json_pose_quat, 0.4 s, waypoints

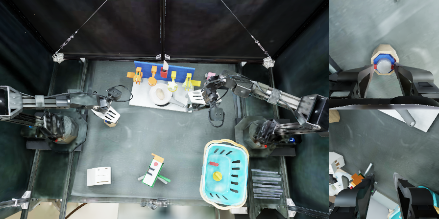R 71 -130 213, -30 40 -87, 19 -86 -46, 30. L 62 256 68, 0 0 -100, -51 -86 0, 37. Camera -192 -20 1043, 30 0 -95, 3 -100 1
{"right": {"position": [0.071, -0.130, 0.213], "rotation": [0.225, -0.958, -0.131, 0.124], "gripper": 0.030}, "left": {"position": [0.062, 0.256, 0.068], "rotation": [0.001, -0.965, 0.262, 0.001], "gripper": 0.037}}

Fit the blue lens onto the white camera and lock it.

{"right": {"position": [0.071, -0.129, 0.213], "rotation": [0.226, -0.957, -0.131, 0.123], "gripper": 0.062}, "left": {"position": [0.063, 0.256, 0.087], "rotation": [0.004, -0.965, 0.262, 0.002], "gripper": 0.000}}
